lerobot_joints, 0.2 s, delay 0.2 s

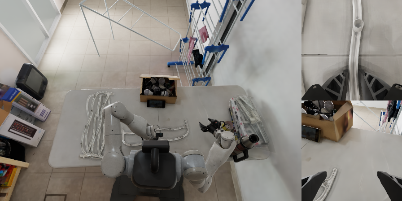R joints -104 -73 139 -113 -12 37 77, 358 -407 176, 77 31 -56, 37 -93 -1, 82. L joints 171 82 -127 -110 -95 19 13, 261 -39 13, 2 -31 -95, -100 -5 -1, 15. Camera -118 38 1333, 50 -2 -87, 0 -100 2
{"right_j1.pos": -103.6, "right_j2.pos": -72.7, "right_j3.pos": 139.2, "right_j4.pos": -113.0, "right_j5.pos": -12.3, "right_j6.pos": 36.7, "right_j7.pos": 77.4, "right_grip.pos": 100, "left_j1.pos": 171.0, "left_j2.pos": 82.2, "left_j3.pos": -127.2, "left_j4.pos": -110.2, "left_j5.pos": -94.8, "left_j6.pos": 19.4, "left_j7.pos": 12.6, "left_grip.pos": 18}

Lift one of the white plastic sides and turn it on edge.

{"right_j1.pos": -103.6, "right_j2.pos": -72.7, "right_j3.pos": 139.2, "right_j4.pos": -113.0, "right_j5.pos": -12.3, "right_j6.pos": 36.7, "right_j7.pos": 77.4, "right_grip.pos": 100, "left_j1.pos": 166.6, "left_j2.pos": 82.8, "left_j3.pos": -126.9, "left_j4.pos": -112.9, "left_j5.pos": -97.8, "left_j6.pos": 18.5, "left_j7.pos": 12.0, "left_grip.pos": 0}
